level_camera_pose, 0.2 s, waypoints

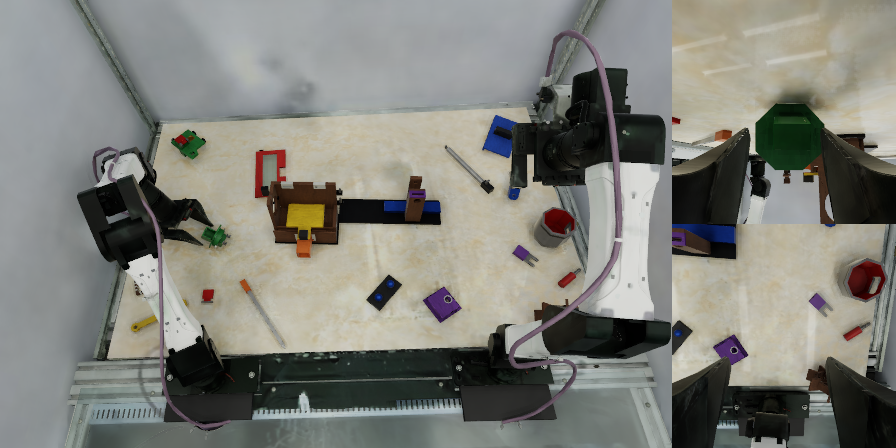R 328 634 461, -1 84 55, 100 1 0, 75. L -375 927 529, 38 92 -12, 28 1 96, 53. Camera 963, -3 86 51, 100 4 0
R582659365499584555600501500075 L406732382538592488528501596053

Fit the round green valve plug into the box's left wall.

L409734383538592488529501596041
